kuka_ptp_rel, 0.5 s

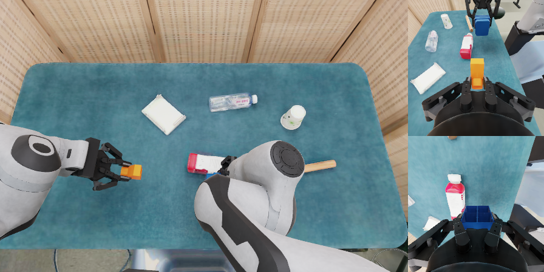R joints 17 -5 8 -154 36 151 39, 376 -42 139, -1 30 -96, -100 -1 1, 61. L joints 7 -1 9 -149 -49 124 97, 398 236 149, 2 -64 -77, -100 -1 -2, 28. Camera 253 2 870, 35 2 -94, 7 -100 1

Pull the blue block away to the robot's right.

R: PTP_REL {A1 -5.72, A2 -5.04, A3 0.18, A4 -5.67, A5 -10.70, A6 -0.57, A7 3.69}
R: GRIP(21.0)
L: PTP_REL {A1 1.74, A2 7.03, A3 -0.19, A4 2.95, A5 -3.91, A6 -1.64, A7 6.06}
L: GRIP(0.0)
